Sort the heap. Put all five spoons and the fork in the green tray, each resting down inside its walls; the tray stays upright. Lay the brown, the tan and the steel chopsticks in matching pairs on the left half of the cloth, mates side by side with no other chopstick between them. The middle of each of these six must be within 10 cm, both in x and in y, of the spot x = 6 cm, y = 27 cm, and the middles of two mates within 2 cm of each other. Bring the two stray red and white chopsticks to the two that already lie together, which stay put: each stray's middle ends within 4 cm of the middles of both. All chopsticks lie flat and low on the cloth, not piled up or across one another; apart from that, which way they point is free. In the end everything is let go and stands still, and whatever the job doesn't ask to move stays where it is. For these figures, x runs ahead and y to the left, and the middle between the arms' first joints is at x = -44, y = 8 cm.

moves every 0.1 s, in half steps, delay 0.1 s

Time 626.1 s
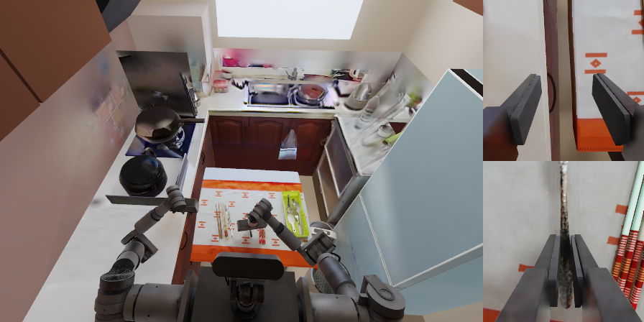C549 R509809385497596526599500513007e578766333 L423783396501598518600500495036e371756348

hold
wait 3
R520492503
R540482504
R577472508500504500494
R605464510500506500494
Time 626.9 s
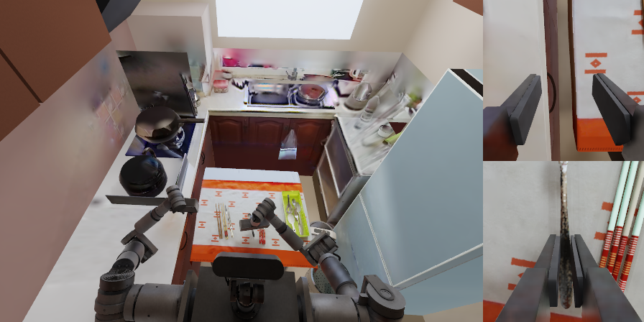C549 R515806385496597526599500513007e582766332 L423783396501598518600500495036e371756348

R625476515500508498494
R633488517500508500494e581520481
R637496514500508500494e585524471
R635502510500510500494
R637502512500508500494
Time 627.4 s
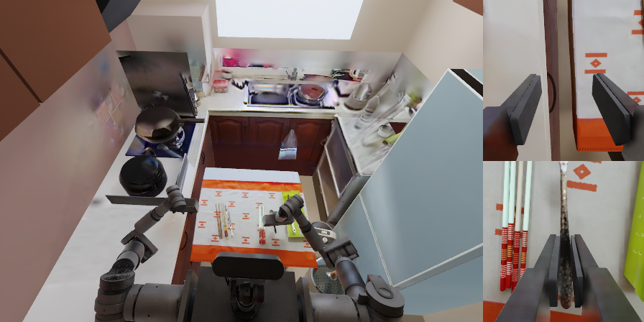C549 R547801388498597526600500508007e603770330 L423783396501598518600500495036e371756348

R639502512500508500494
R633518511500508498494
R625532509500508498494
R576548504e541520454
R532560500e510524459
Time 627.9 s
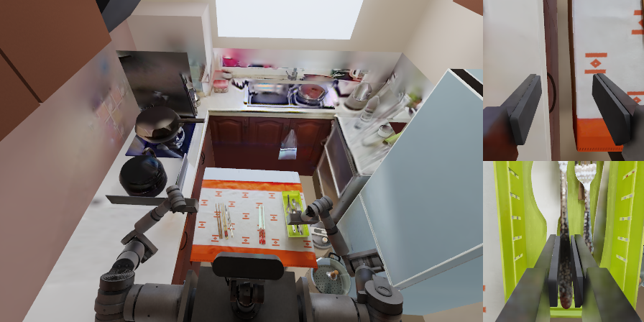C549 R579805391500596526600500502007e625772322 L423783396501598518600500495036e371756348

R506546494
R502528494
R500512498500500500514
R500504500500500500510
hold
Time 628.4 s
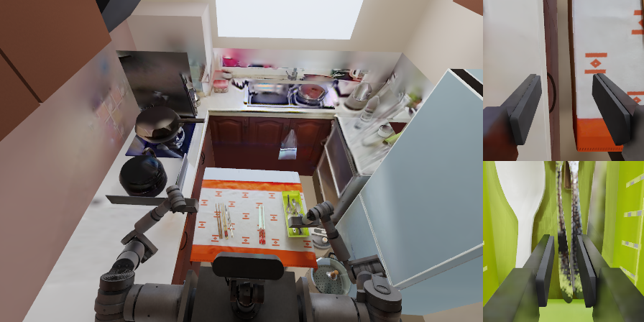C549 R580813390499597526600500501017e626775316 L423783396501598518600500495036e371756348

hold
hold
hold
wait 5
R500484500
R500468498
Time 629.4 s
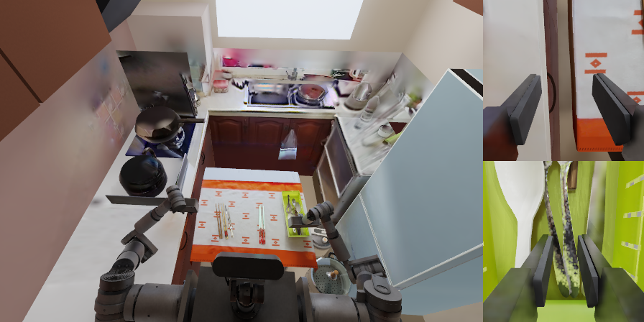C549 R581813390500597526600500501017e626774317 L423783396501598518600500495036e371756348

R496436502504496500540
R490408507508494502540
R479394511516490501540
R471390514520486501523
R475418511514490501507
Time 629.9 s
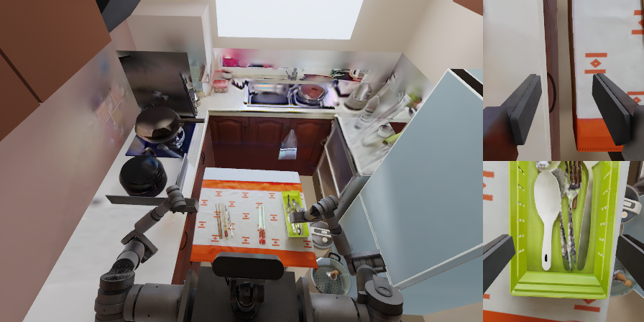C549 R578793391498595532600500508076e626770324 L423783396501598518600500495036e371756348

R480446509508496502500
R490474505e483496513
R496492502e488502503
hold
hold
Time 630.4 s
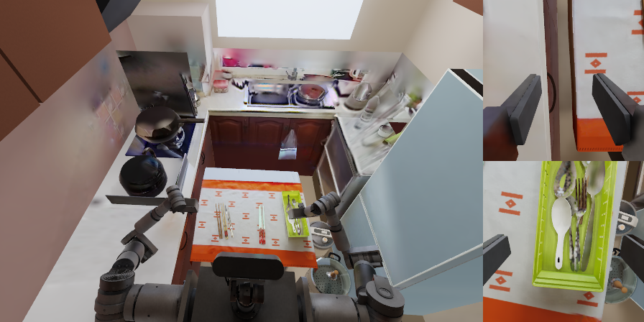C549 R575783392496593537599500511079e623767328 L423783396501598518600500495036e371756348

hold
hold
hold
hold
hold
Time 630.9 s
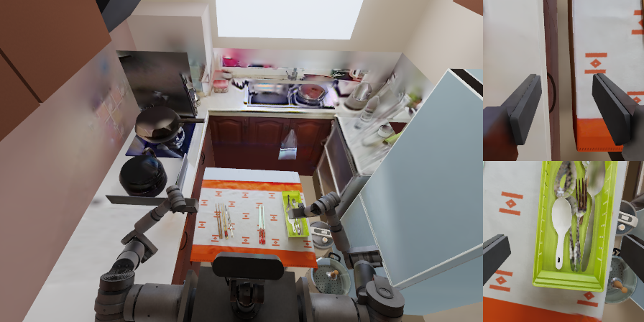C549 R575783392496593537599500511079e623767328 L423783396501598518600500495036e371756348

hold
hold
hold
hold
hold
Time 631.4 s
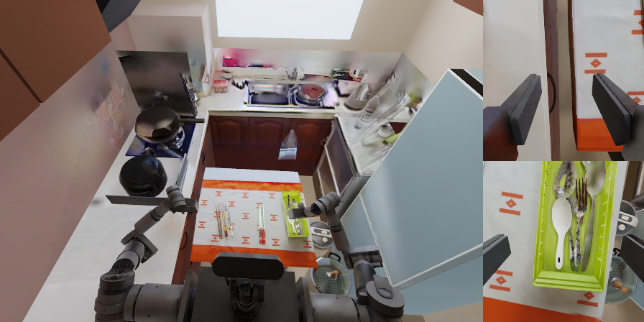C549 R575783392496593537599500511079e623767328 L423783396501598518600500495036e371756348

hold
hold
hold
hold
hold
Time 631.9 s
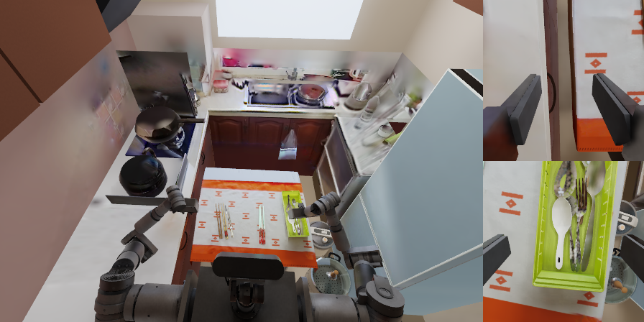C549 R575783392496593537599500511079e623767328 L423783396501598518600500495036e371756348

done
